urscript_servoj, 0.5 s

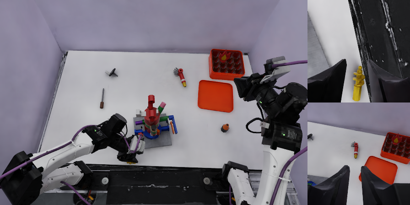R joints -17 46 68 -31 -35 0, 261 -282 402, 95 30 -12, 30 -95 -8, 17. L joints -43 62 30 -27 46 43, 87 79 88, -24 -76 -61, -97 23 9, 33. Camera -166 15 965, 51 0 -86, 0 -100 0
servoj([-0.3035, 0.7987, 1.1934, -0.5425, -0.6031, 0.0054]) # right
rq_move(206) # right
servoj([-0.7564, 1.0823, 0.5237, -0.4714, 0.8041, 0.7545]) # left
rq_move(158) # left

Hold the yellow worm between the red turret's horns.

rq_move(205) # right
servoj([-0.4457, 1.1415, 0.4912, -0.8303, 0.9401, 1.4313]) # left
